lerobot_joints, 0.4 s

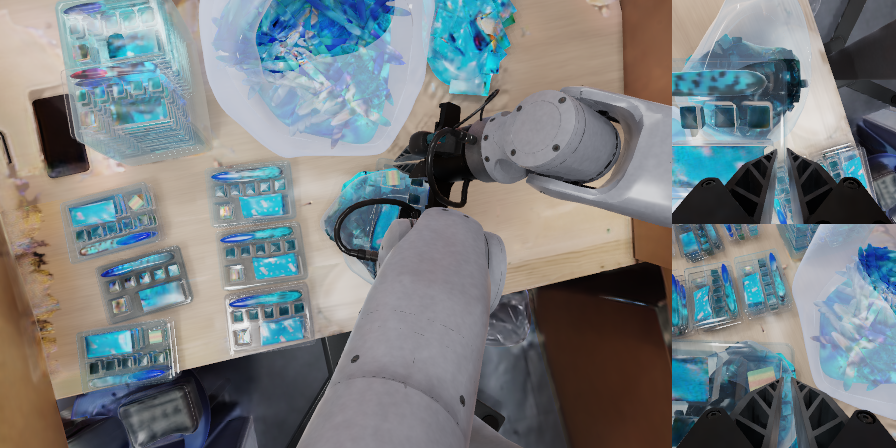R joints 16 -46 -30 -105 83 38 15, 429 -36 230, 19 46 -87, 93 -37 0, 5. L joints -56 -94 56 -116 -89 18 -32, 292 19 233, 0 0 -100, -93 38 0, 7. Camera 334 126 889, 4 -8 -100, -22 -97 7
{"right_j1.pos": 16.2, "right_j2.pos": -45.6, "right_j3.pos": -30.3, "right_j4.pos": -104.7, "right_j5.pos": 83.2, "right_j6.pos": 37.7, "right_j7.pos": 15.2, "right_grip.pos": 6, "left_j1.pos": -55.7, "left_j2.pos": -93.8, "left_j3.pos": 56.2, "left_j4.pos": -115.8, "left_j5.pos": -88.9, "left_j6.pos": 17.5, "left_j7.pos": -32.3, "left_grip.pos": 8}

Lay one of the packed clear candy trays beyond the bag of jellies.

{"right_j1.pos": 16.3, "right_j2.pos": -45.6, "right_j3.pos": -30.3, "right_j4.pos": -104.6, "right_j5.pos": 83.2, "right_j6.pos": 37.7, "right_j7.pos": 15.1, "right_grip.pos": 1, "left_j1.pos": -58.9, "left_j2.pos": -92.7, "left_j3.pos": 55.5, "left_j4.pos": -115.1, "left_j5.pos": -88.7, "left_j6.pos": 17.5, "left_j7.pos": -36.5, "left_grip.pos": 18}
